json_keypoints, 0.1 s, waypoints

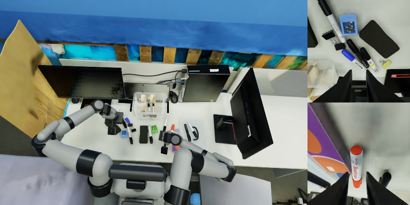R 345 -150 45, 36 -26 -90, 23 96 -18, 24. L 379 198 175, 14 -1 -99, 1 100 -1, 19. Camera -107 -45 1202, 53 1 -85, 5 -100 2
{"right": {"points": [302.0, -119.3, 152.7, 340.4, -171.2, 49.2, 350.5, -129.0, 41.2]}, "left": {"points": [361.6, 199.0, 293.5, 379.2, 217.4, 174.6, 378.7, 178.5, 174.8]}}

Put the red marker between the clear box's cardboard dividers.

{"right": {"points": [303.3, -119.8, 150.7, 341.0, -170.7, 46.4, 350.7, -128.1, 38.6]}, "left": {"points": [361.4, 199.1, 293.3, 379.2, 217.2, 174.4, 378.8, 178.7, 174.7]}}
